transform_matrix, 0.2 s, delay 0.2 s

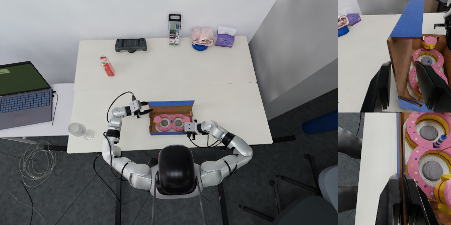R 222 -68 69, -1 71 -70, 100 -3 -3, 3. L 343 111 166, 25 -93 -28, -97 -23 -9, 30. Camera 34 27 1016, 31 -1 -95, -4 -100 0
right matrix: 0.043 0.999 -0.006 0.222 0.703 -0.025 0.711 -0.068 0.710 -0.035 -0.703 0.069; gripper: 0.003
left matrix: -0.018 -0.968 0.249 0.343 -0.295 -0.233 -0.927 0.111 0.955 -0.090 -0.281 0.166; gripper: 0.030

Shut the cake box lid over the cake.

right matrix: 0.030 1.000 0.008 0.225 0.699 -0.027 0.714 -0.066 0.714 -0.016 -0.700 0.070; gripper: 0.000
left matrix: -0.308 -0.934 0.180 0.319 -0.387 -0.050 -0.921 0.109 0.869 -0.353 -0.346 0.159; gripper: 0.021
